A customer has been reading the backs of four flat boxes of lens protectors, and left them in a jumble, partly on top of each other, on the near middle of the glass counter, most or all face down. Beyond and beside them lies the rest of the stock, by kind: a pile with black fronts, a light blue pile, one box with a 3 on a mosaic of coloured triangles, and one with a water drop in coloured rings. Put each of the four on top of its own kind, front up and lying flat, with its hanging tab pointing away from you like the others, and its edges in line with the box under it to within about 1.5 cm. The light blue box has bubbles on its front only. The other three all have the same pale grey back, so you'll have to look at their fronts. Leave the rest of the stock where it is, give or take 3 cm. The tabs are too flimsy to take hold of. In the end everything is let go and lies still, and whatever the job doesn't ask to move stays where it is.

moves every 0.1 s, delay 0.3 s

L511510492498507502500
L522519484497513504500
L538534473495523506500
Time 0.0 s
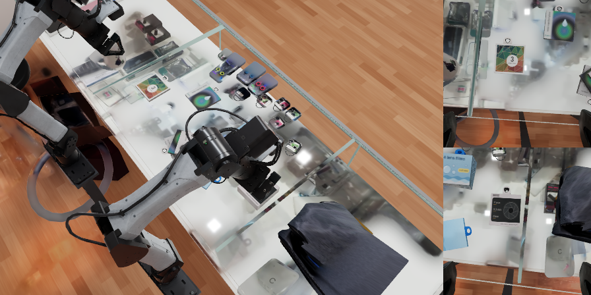C559 R523696351534589531572497430098 L424697457535590526565496424098

L548542467494529508500
L551547462494532509500
L552548460494532509500
L550548458494531509500
L549549457494531509500
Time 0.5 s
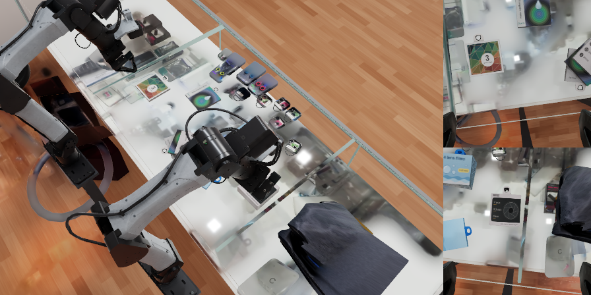C559 R523696351534589531572497430098 L437708449533594511545495411098

L547550457494530509500
L546551456494529508500
L543554456495527508500
L541556456495525507500
L532554463495520506500
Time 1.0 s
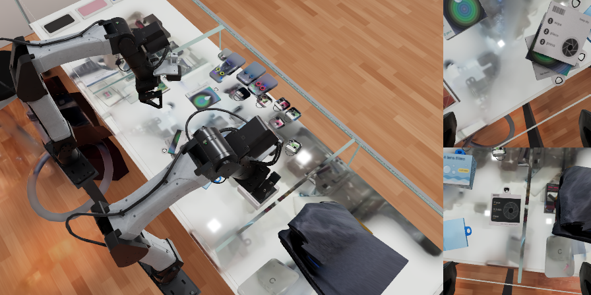C559 R523696351534589531572497430098 L460729432519598494506492400098

L524550470495516504500
L512538482496510501500
L504529488496506499500
L500516492497504499500
L500507493497503500500
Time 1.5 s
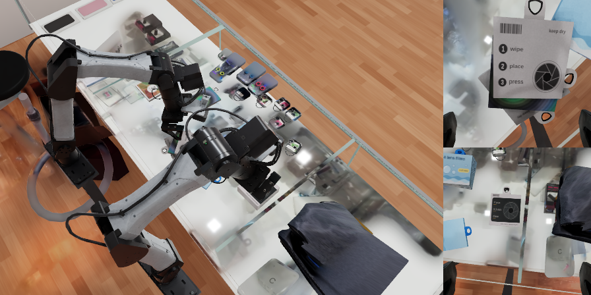C559 R523696351534589531572497430098 L475752419507599486480488403098

L501503493497503499500
L502502493497503499500
L501503493497503499500
L501502494497502500500
L501502494497502500500
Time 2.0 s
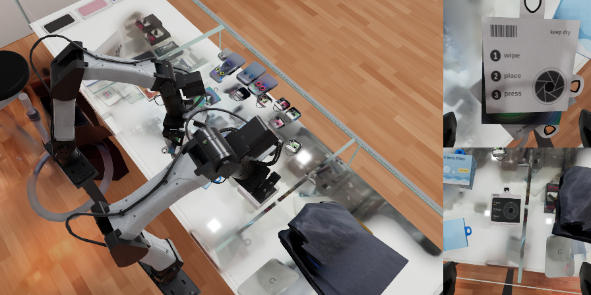C559 R523696351534589531572497430098 L476757418507599486478488403098

L501502496
L501501497
hold
hold
hold
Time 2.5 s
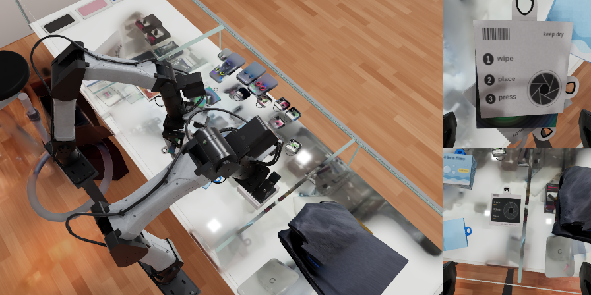C559 R523696351534589531572497430098 L476758417507598483476485404098

hold
L503507499500500497500
L507514497499500494500
L502517495498500496500
L498515495
L498510496498500499500
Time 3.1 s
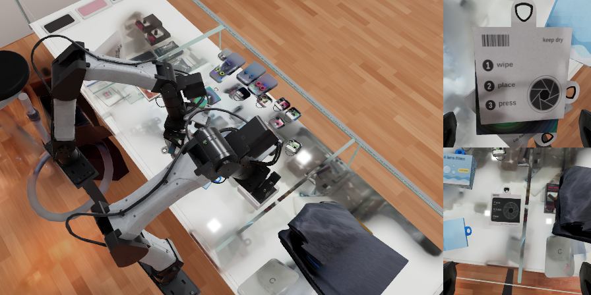C559 R523696351534589531572497430098 L478759416510598483475486404098

L499508497
L498505497
L498503498
L499502499
L499502500
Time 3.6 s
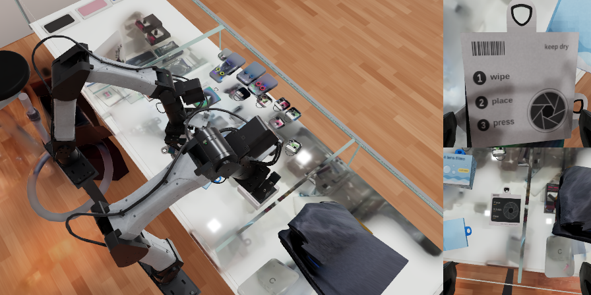C559 R523696351534589531572497430098 L478764415513597481474485405098

L499502500
hold
L499502500
hold
hold
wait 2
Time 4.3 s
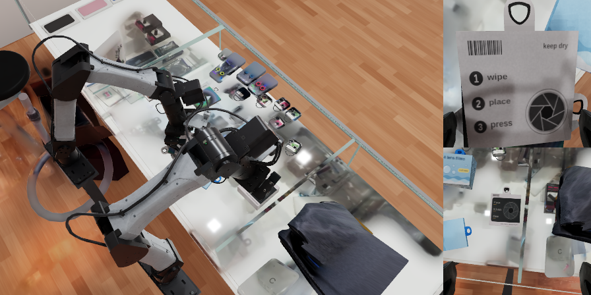C559 R523696351534589531572497430098 L478764415513597480474484405098

L500500499501499500500
hold
L500500498503499501500
L500501498505499501500
L500502499508499501500
L500504501510499501500
L499504504511498501500
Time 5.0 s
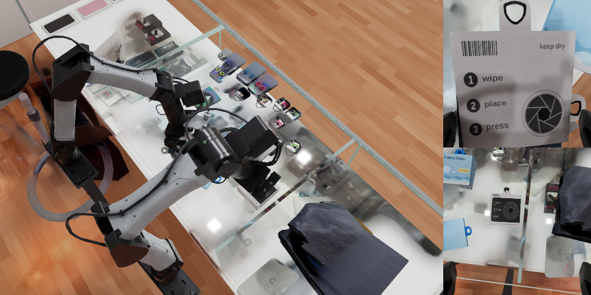C559 R523696351534589531572497430098 L478765413513597481474484405098

L499504505512498501500
L499503506510498501500
L499501507508498501500
L499500506505498501479
L499500506504498500479
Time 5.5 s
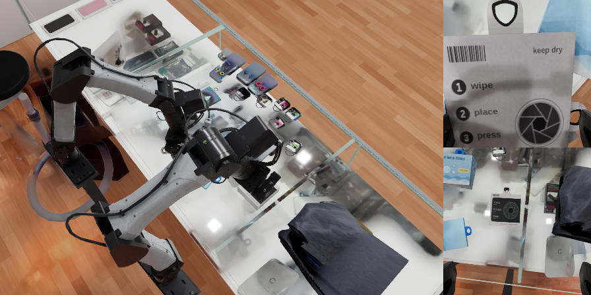C559 R523696351534589531572497430098 L478767411512599489473493404098

L499499505503498500489
L499499504503498500490
L500493504503499499490
L501487504503499497490
L503480504503499495490
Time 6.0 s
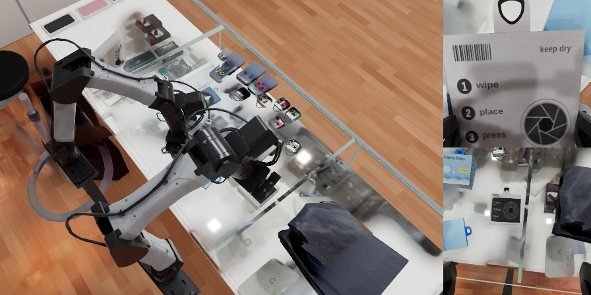C559 R523696351534589531572497430098 L478767412512599492474496404089

L504473504503499493490
L506465503503500490490
L506460502502500489490
R499504508507503501500 L505459500496495488490
R497509516514506503500 L505460499491489487490
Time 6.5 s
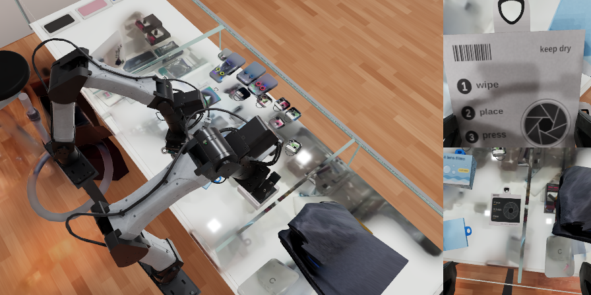C559 R523696351534589531572497430098 L478764413514599495475499403089

R491515528524508507500 L505463497482481484490
R485516536532510511500 L506466496475475480490
R479517542536509516500 L506470495469472478490
R474519545537507520500 L504472492465472479490
R470520546537503525500 L503472490461474480490
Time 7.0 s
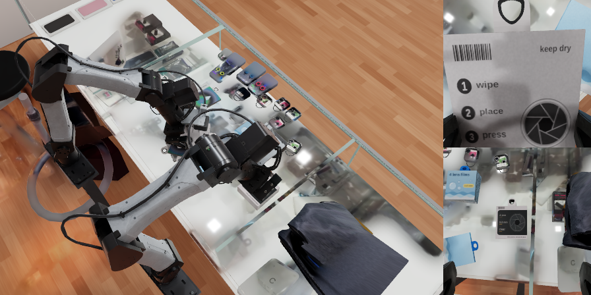C559 R526701356537584541567507426098 L480753413531595492486496401089

R468520546536501528500 L502471490458476480490
R465519545534497531500 L501469490455479480490
R463519544531493533500 L499469490453483481490
R461519541527489534500 L497470489451488482490
R459519540523486534500 L494470489450493484490
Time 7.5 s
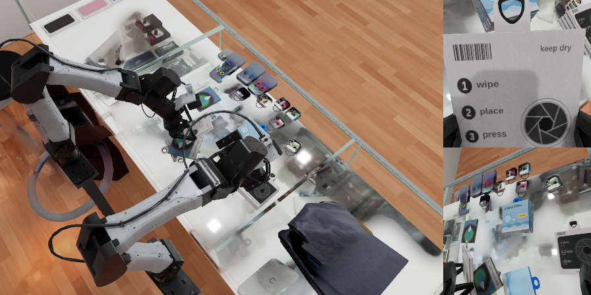C559 R522710372528561574555552435098 L482747415564573476515458411089

R458523539518483535500 L491471487450500487490
R457523537514480535500 L490472487450505489490
R453523538510477534500 L488477486452512494490
R449522540507474533500 L485487485453517500490
R452517533503476526500 L485491486461519503490
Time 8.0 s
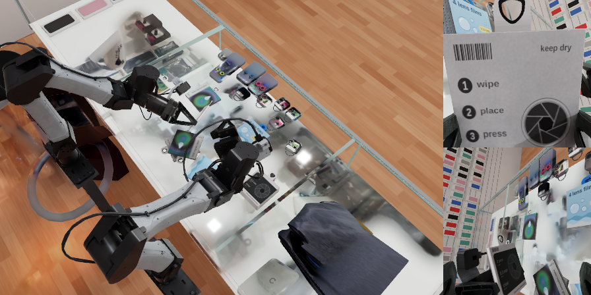C559 R513718390501535594540586468098 L483738415587530461506414449089

R458513525499480521500 L485494487469520506490
R473503513499487512500 L488498490479515508490
R485495507501492506500 L491499493488510507490
R494490504502495502500 L494497496494506503490
R496490504503496500500 L496496499498504500490
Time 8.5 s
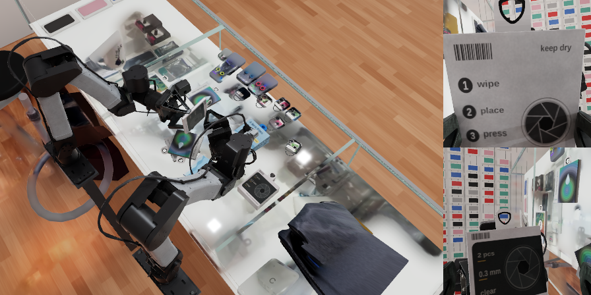C559 R499728404467522592516597482098 L481733411582499442494400493089

R497490504503497499500 L497497501499503500490
R497491504502497499500 L497498501
R498492504502498499500 L498498501
R498495502 L499498501
R499499501 L500498501
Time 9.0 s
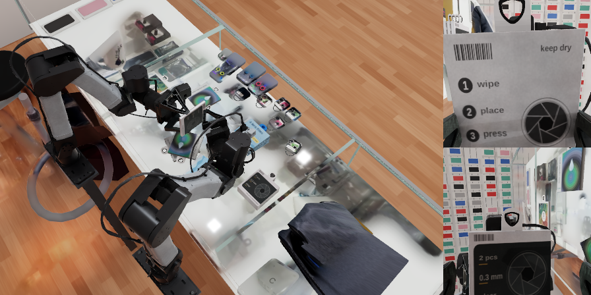C559 R497727405463521591513598483098 L480733409578497438498400502089

L501498501
L501498501
L502498501
L502498501
L502497501
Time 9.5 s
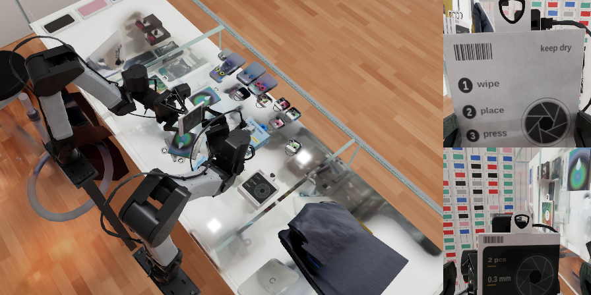C559 R496726406462520590514598484098 L479733409577497436499400502089

L502498501
L502497501
L501498501
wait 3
R493506502499501502500
R486511503497503505500
R483510509497503505500
R485510513496504505500
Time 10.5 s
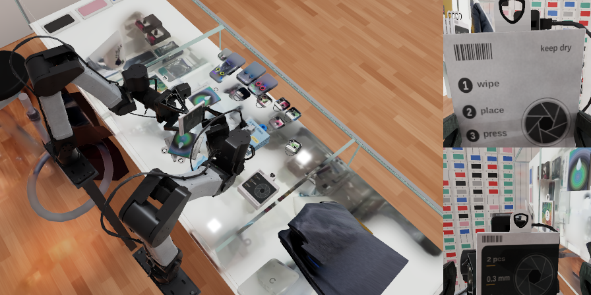C559 R496726406462519590514598485098 L479733410577497436498400502089

R491518508496504503500
R497527502495505503500
R501530497496505503500
R500533495496504503500
R497527495498502505500
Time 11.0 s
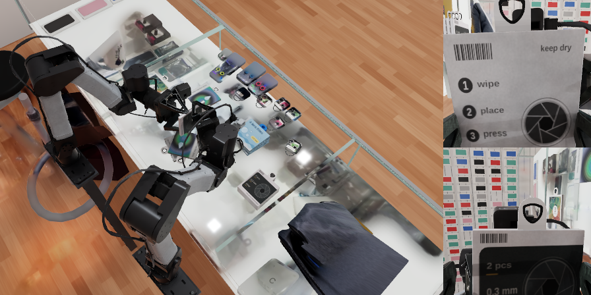C559 R489726411460517590512598486098 L479733410577497436498400502089

R495523496500501508500
R495522496500502511500
R495521496500502513500
R495517496498502514500
R496513496497502513500
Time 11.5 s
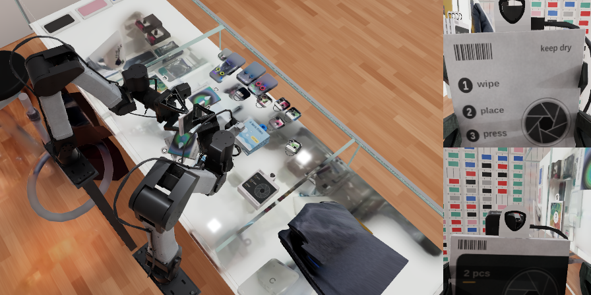C559 R490729412462510592512599494098 L479733410577497436498400502089

R498502496497502510500
R500490496498502506500
R501490496499502503479
R501491497500502501479
R500497498500501500488
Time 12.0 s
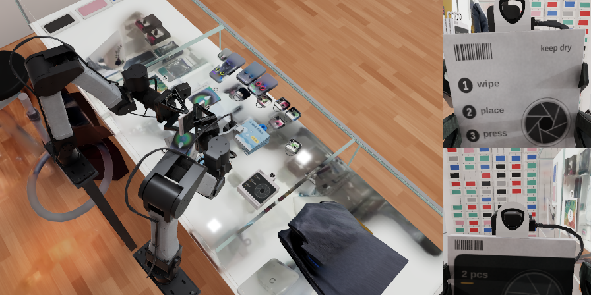C559 R488730413461502592501600499098 L479733410577497436498400502089

R500500500499500501489
R500500500499500501489
hold
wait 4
L500500499501500500514
L500500499501500500511
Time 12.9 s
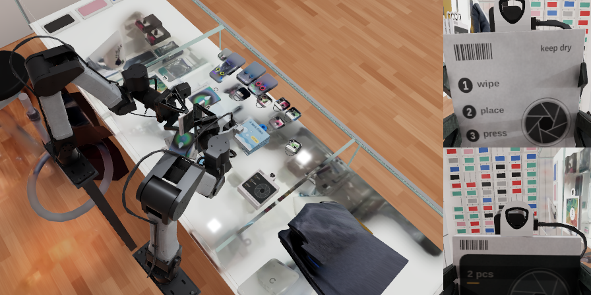C559 R488728413461502592500600498088 L479733410577497436498400502089

L500499499501500499508
R500498499 L500498499
R500498499
R500498499
R500498499
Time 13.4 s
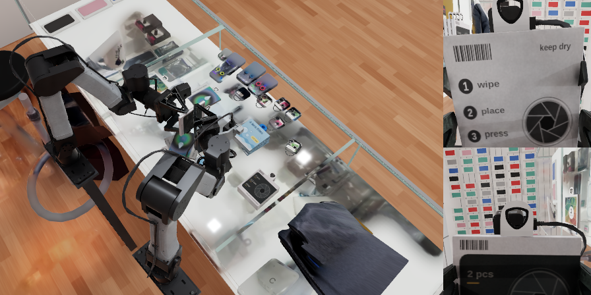C559 R488729413461503592498600496088 L479733410577498436498400501097

R500498499
R500498499 L496499503
R500498499 L492500505
R505500492 L484500510
R510502486500502500490 L476501514
R520506476497509496490 L476506517502494503500
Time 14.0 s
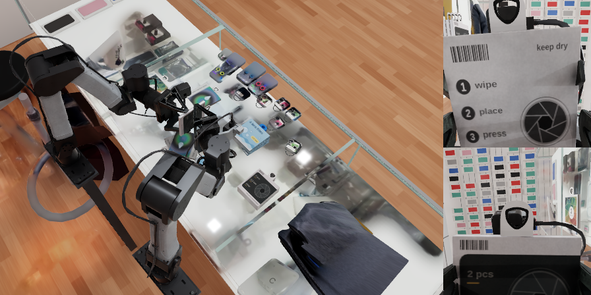C559 R488729413461502592498600496088 L479733410577497437497400501097

R529509468494517492490 L479509519505488504500
R536512464489522484490 L491511515514485505500
R541515464485526477490 L503512513522484506500
R543516466481524471490 L510515508530487508500
R544517467478521467490 L516513506537491509500
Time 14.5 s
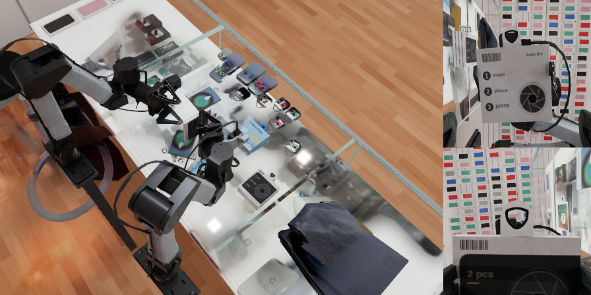C559 R494730405470509595500600491088 L473732418583501444501400500097

R546518466473515464490 L519511504543498511500
R550512467469511461490 L520511503547504513500
R551508467466503460490 L519511502549511514500
R550510465462498462490 L518512501549516515500
R548513465459491466490 L516518501546521517500
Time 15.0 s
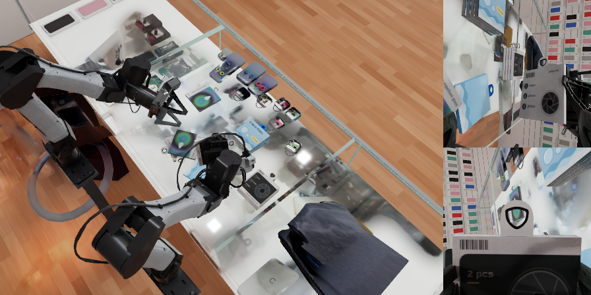C559 R505739389500548588518587453088 L474740418583537458527408471097

R547518465456487471490 L514522500544524519500
R546526467455481476490 L512522500541528519500
R546529467454478480490 L511520499539531519500
R543531478463479486490 L510520499537533520500
R539531488471483490490 L509520499535535520500
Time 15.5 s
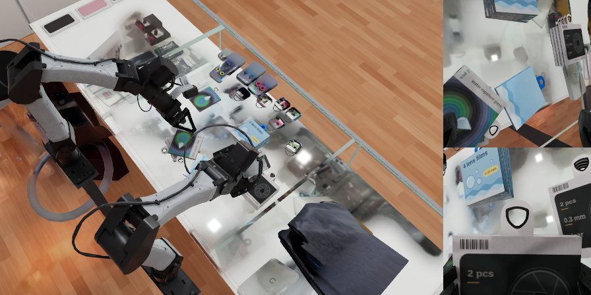C559 R518744377518583553547540421088 L479742414557577470533445423097

R526522493482489494490 L508521499532536520500
R515513493489494497490 L507522499530537521500
R508505494494497498490 L506527499526534519500
R507504496496499500490 L506531499522532517500
R505505496497500501490 L502531502515521512500
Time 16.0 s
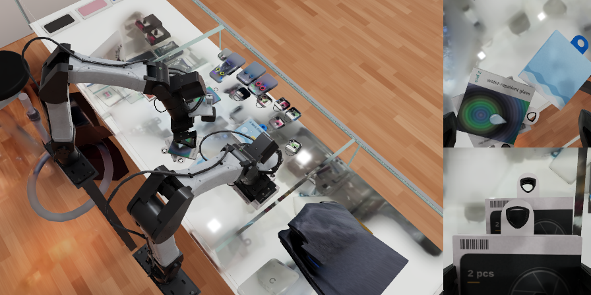C559 R529754373523595523567502426088 L484747409521597488501488401097

R505505497 L501529504509512506500
R503506497 L499520504505506503500
R502504498 L494518502503503505500
R501502499 L490517500501502506500
L491516499501501506500
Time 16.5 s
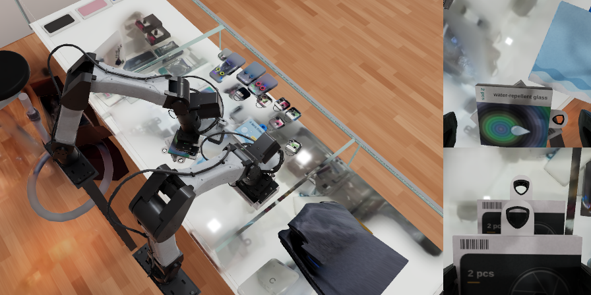C559 R531755372524595520569498427088 L488754408508600505472507404097

L491516499500501506500
L491516499500501506500
L492515498500501505500
L494511499500500504500
L497505499
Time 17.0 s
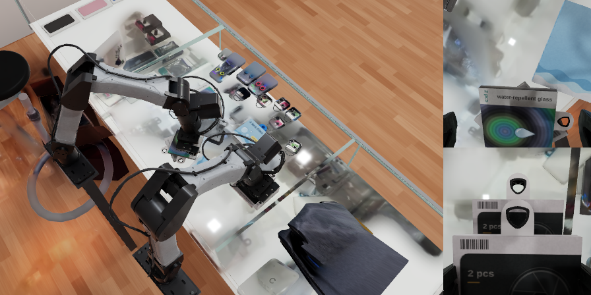C559 R531755371523595519569498427088 L488755408507600507470509405097

hold
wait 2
R506501506502500497490 L497510502
R513503513504500495490 L495520504501499500500
R516506515504500495490 L495522505
R513510512503500496490 L497517506500499499500
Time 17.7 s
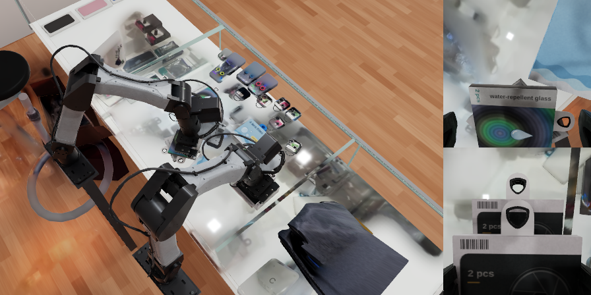C559 R531756371523595519569498427088 L486759408503600507469507405097

R509511508501500498490 L500511506
R504512504 L500508505
R501513501498500501490 L501504504
R499512499498500502490 L501502504
R499508499 L502501504
